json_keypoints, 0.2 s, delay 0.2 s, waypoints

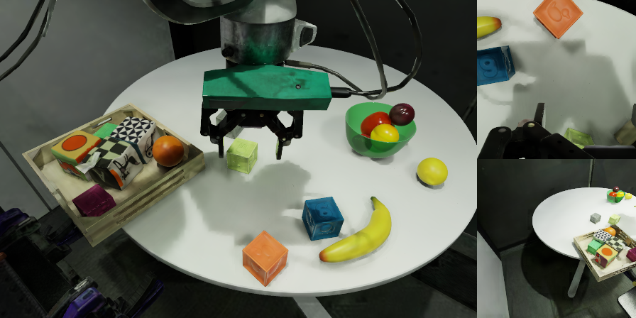R 491 -201 163, -6 0 -100, -58 81 4, 87. Camera 202 -407 492, 57 45 -69, 60 -80 -3
{"arm": {"points": [498.2, -201.2, 282.3, 522.0, -244.2, 160.4, 459.4, -157.1, 164.7]}}

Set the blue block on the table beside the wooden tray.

{"arm": {"points": [536.0, -278.6, 248.2, 569.4, -318.1, 127.4, 497.3, -238.6, 129.2]}}
